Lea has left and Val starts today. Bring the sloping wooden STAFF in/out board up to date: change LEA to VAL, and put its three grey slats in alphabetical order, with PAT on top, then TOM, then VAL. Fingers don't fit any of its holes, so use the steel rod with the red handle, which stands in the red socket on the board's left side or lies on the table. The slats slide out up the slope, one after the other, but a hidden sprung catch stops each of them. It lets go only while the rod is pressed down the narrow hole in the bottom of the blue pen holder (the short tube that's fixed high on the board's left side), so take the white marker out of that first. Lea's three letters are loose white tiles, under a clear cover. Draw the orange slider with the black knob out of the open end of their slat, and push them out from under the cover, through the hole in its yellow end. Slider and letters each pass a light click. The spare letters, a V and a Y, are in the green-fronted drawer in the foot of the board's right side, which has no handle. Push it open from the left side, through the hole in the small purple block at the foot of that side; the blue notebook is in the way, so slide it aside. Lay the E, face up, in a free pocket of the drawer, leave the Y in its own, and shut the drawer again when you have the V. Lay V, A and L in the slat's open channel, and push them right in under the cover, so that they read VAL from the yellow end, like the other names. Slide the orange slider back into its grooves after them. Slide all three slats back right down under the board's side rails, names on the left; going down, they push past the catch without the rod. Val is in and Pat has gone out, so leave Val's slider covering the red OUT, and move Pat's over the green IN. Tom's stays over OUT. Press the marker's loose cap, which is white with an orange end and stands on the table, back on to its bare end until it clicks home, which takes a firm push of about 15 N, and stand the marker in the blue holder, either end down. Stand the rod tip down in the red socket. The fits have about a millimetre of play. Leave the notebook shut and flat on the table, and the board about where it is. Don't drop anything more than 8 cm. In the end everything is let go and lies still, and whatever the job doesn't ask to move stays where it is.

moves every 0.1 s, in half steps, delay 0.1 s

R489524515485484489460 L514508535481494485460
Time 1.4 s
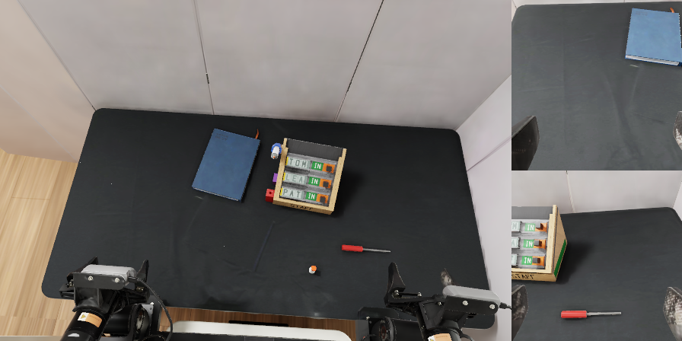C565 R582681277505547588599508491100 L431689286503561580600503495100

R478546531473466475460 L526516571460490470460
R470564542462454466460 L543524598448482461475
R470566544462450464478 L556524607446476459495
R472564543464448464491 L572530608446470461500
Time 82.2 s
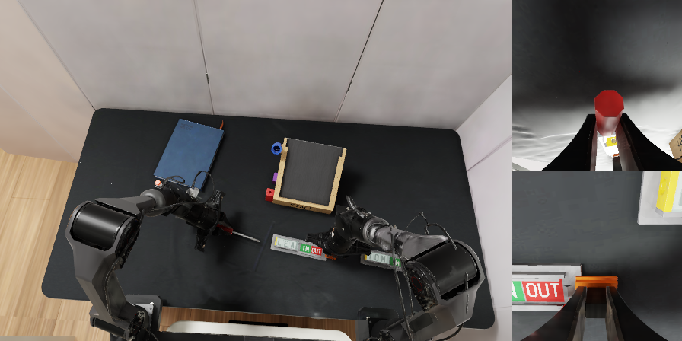C565 R553746298495599489597502477013 L484747314559579485530496595014

R500504500 L554514489486490491490
R500504500 L561504485492496492490
R500504500 L544496490
R500504500 L524496497
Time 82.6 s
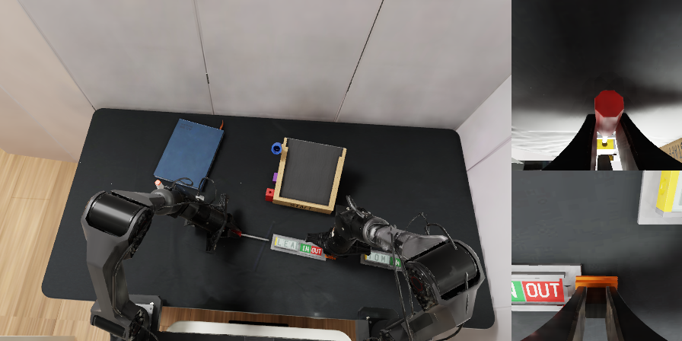C565 R553746298495599489597502477013 L492749311563576482526502597014

R500504500 L510496501
R500504500 L506496502
R500504500 L504496504
R500504500 L504496504
R500504500 L504496502
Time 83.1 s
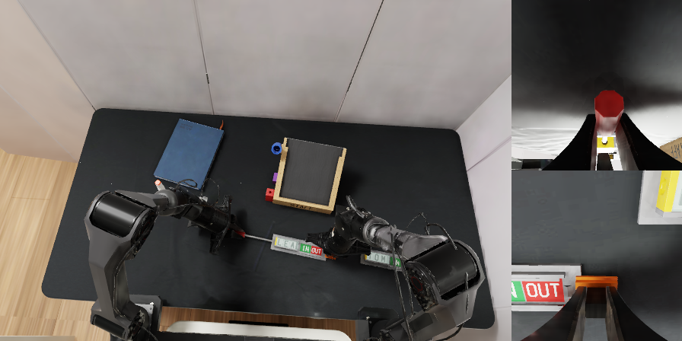C565 R553746298495599489597502477013 L492749312563576483525501597014

R500504500 L502496500
R500504500
R500504500
R500504500
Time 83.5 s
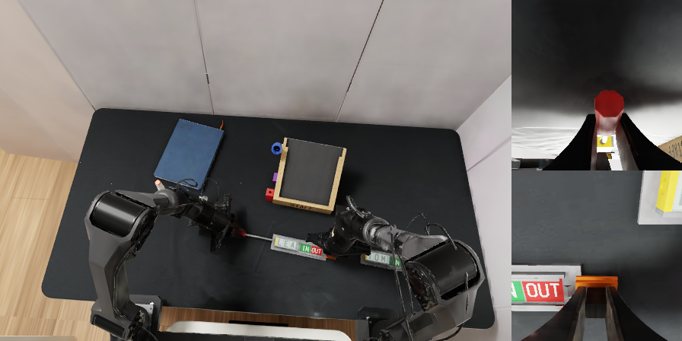C565 R553746298495599489597502477013 L493749312563576483524502597014

R500504500 L502498498
R500504500
R500504500
R500504500
R500504500
R500504500 L504502496
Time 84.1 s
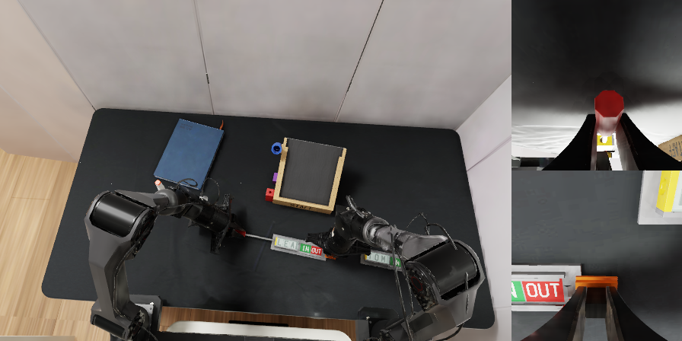C565 R553746298495599489597502477013 L493749312563575482525502597014

R500504500 L508504494
R500504500 L512504493
R500504500 L516504493
R500504500 L510504495
R500504500 L506504498
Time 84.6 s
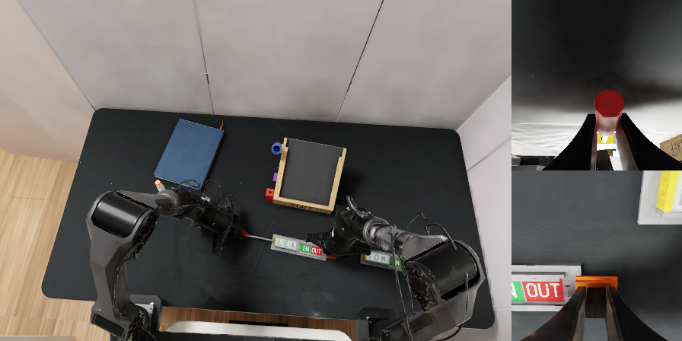C565 R553746298495599489597502477013 L494749311564575482525502597014

R500504500 L506504498
R500504500 L506504498
R500504500 L506504498
R500504500 L506502498
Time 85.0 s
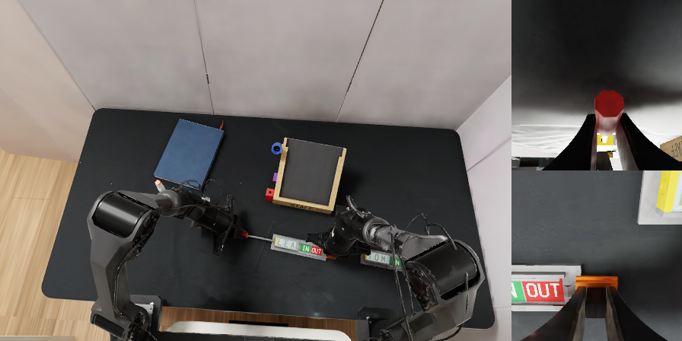C565 R553746298495599489597502478013 L495749311563575482525502597014

R500504500
R500504500
R500504500 L496500502
R500504500 L498500502
R500504500
R500504500
R500504500
R500504500
R500504500
R500504500 L508500500
R500504500 L518500497
R500504500 L536500492
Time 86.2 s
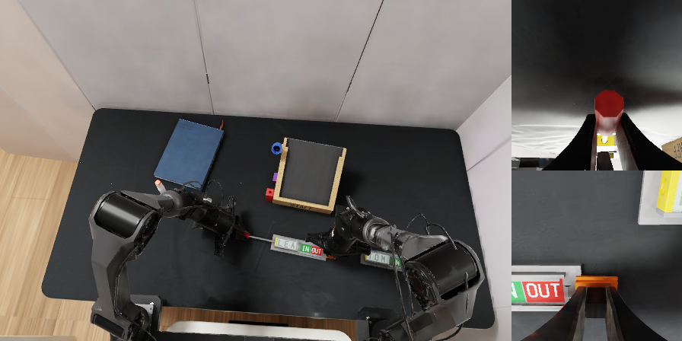C565 R553746298495599489597502478013 L496749311563576482525501597014

R500504500 L550500489
R500504500 L559500485
R500504500 L561500485
R500504500 L561502485
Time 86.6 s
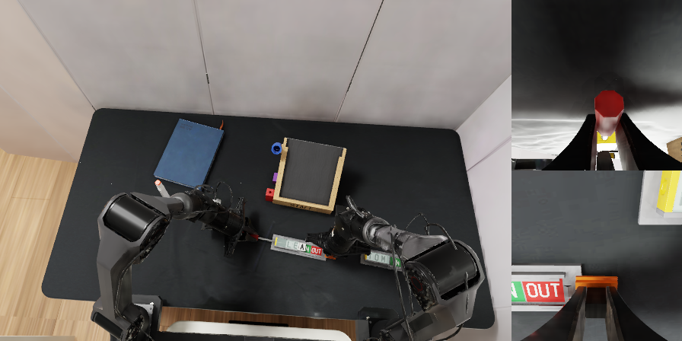C565 R553746298495599489597502478013 L504749309563576483526501597014

R500504500 L561502485
R500504500 L542500490
R500504500 L522500495
R500504500 L506502498
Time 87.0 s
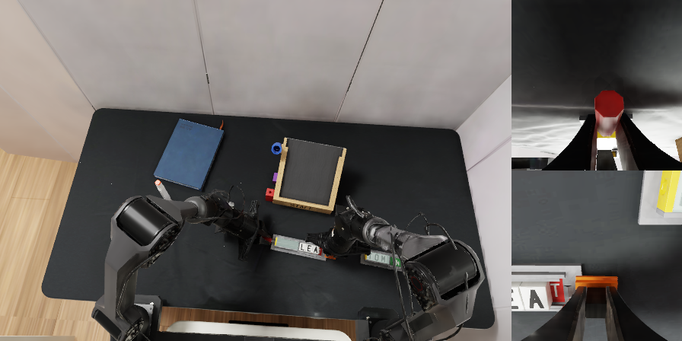C565 R553746298495599489597502478013 L511750307563576482525501597014

R500504500
R500504500
R500504500
R500504500
R500504500
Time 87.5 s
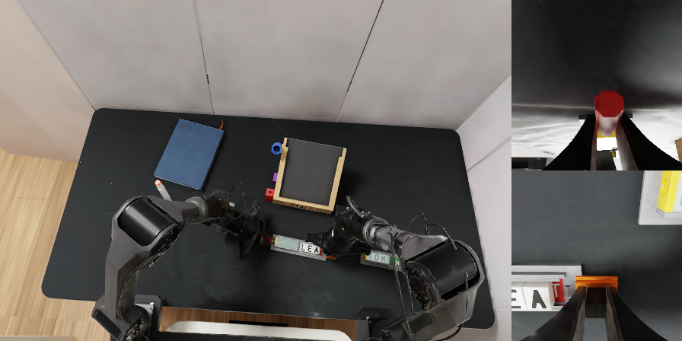C565 R553746298495599489597502478013 L512750307563576483525501597014

R500504500
R500504500
R500504500 L462500508
R500504500 L425498516502502500490
R500504500 L395496519
R500504500 L385494518
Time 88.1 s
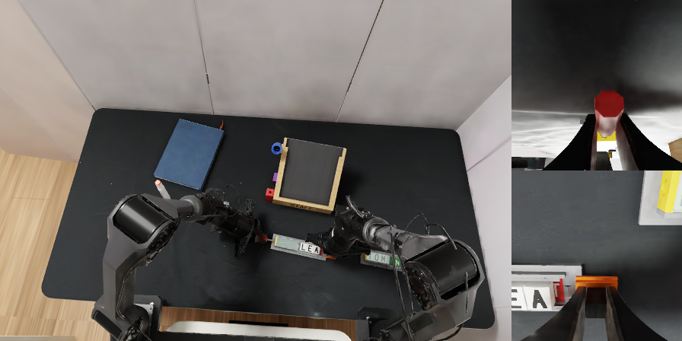C565 R553746298495599489597502478013 L503750310563576483523502597014

R500504500 L397492513
R500504500 L408492509
R502504498 L427476514500506498490
R502504498 L441460519498506498490
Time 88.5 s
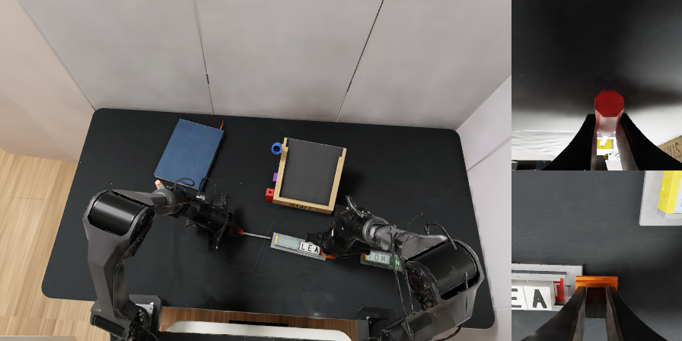C565 R553746298495599489597502478013 L488749314563576484523501597014

R502504498 L467444558498506496490
R500504500 L487438599500504494490
R502504498 L504428622502502492490
R502504498 L508426622499500490490
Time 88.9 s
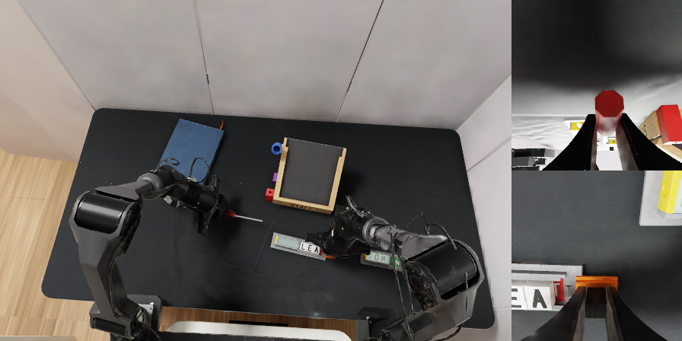C565 R553746299495599489597502478013 L486737333566573486524497597014

R516500495 L506450622496500492490
R532496492 L501476626496502494490
R544500490500498498490 L486534615494502504490
R553504485500496498490 L471578602493504512490
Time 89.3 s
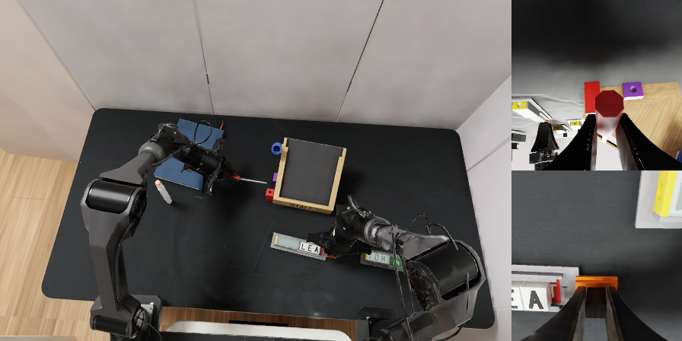C565 R556746298495599488598502478013 L489734354569571487523496597014

R538500490 L491588559493504514490
R520496495 L513578525493504512490
R512496495 L532544498496502506490
R510496495 L548520490
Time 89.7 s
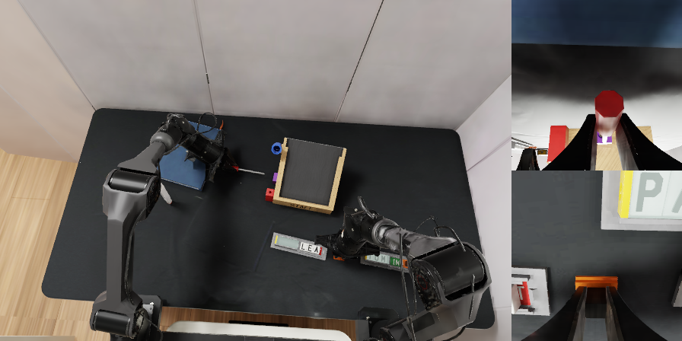C565 R559747297495599489598502480013 L489748361564575483524501597014

R510496493 L534504492
R510496493 L516500499
R506496496
R502496500 L496500504
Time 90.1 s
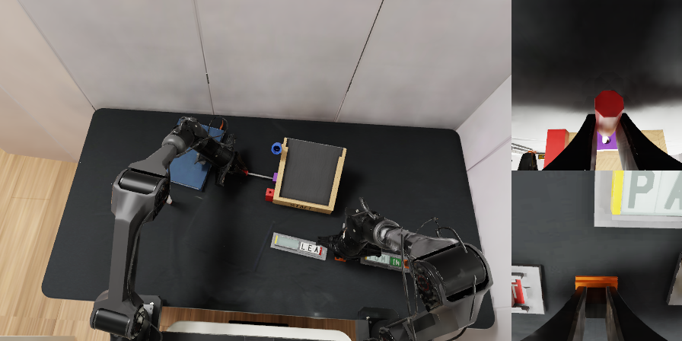C565 R560747297496599488598502480013 L494748359564575482526501597014

L494498504
L494498504
L496498504
L496498502
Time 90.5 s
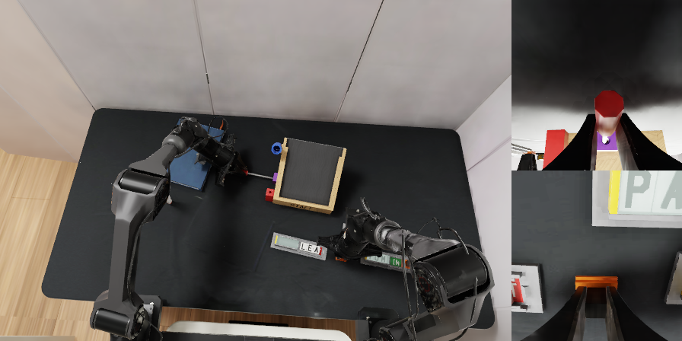C565 R560746297496599489598502480013 L494749359564575483526501597014

L496498502
L496498502
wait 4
R500500500500500500519 L504500500
R500500500500500500519 L508500500
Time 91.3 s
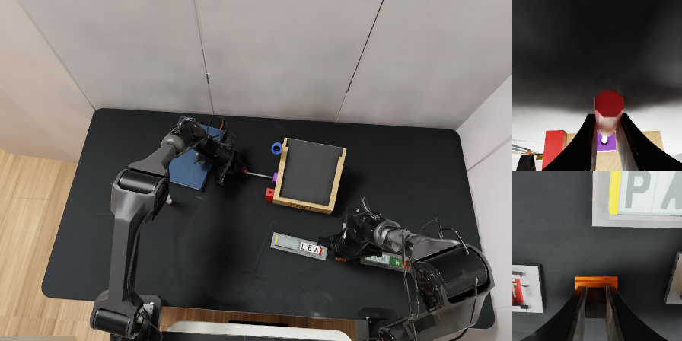C565 R560746297496599489598502480017 L494749360564575483525501597014

R490474503500510504514 L514500499
R482450503500518508500 L520500497
R458446502501540518500 L516500499
R438454497497558526500 L514500497
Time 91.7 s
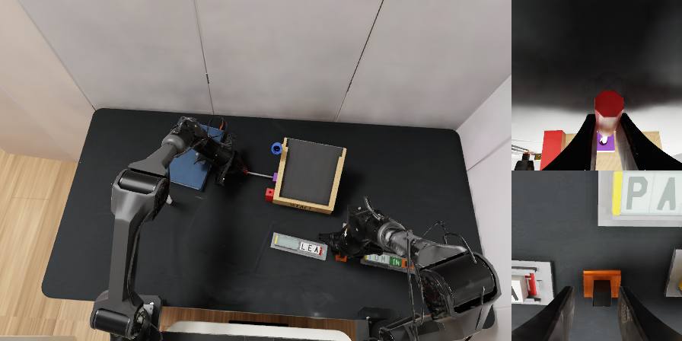C565 R557740298489599493595508469031 L494749360564575483524501597014

R430466494494568530500 L510500499
R429474492492572530500 L508500500
R435482489487574527500 L508500500
R441490489485574525500 L508500500
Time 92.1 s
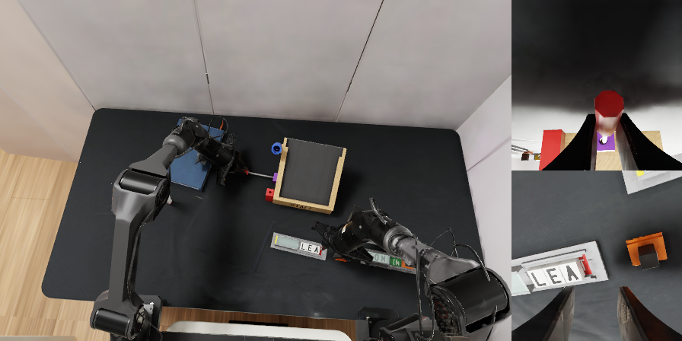C565 R548735298473596496577519439031 L495749360564575483524501597014

R447500491481576521500 L506500500
R452506492481576519500 L506500500
R458510498479576517500 L506500500
R464516500477576515500 L504500500
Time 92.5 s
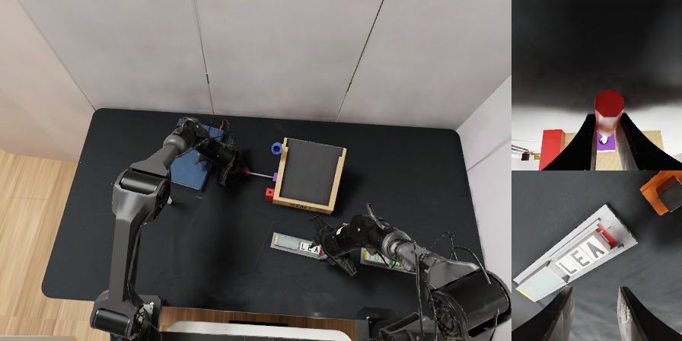C565 R540735297462593501543519412031 L495749359564575483525501597014

R468520508475576513500
R471522512475576511500
R473520517477568511500
R477518521480562509500
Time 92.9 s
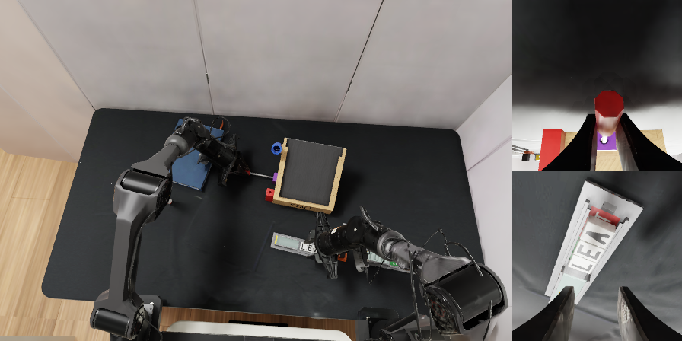C565 R535737299458590507503509400031 L496749359563575483525501597014

R481514521484548509500
R485510519488536507500
R489508513492522504500
R492506506496512502500
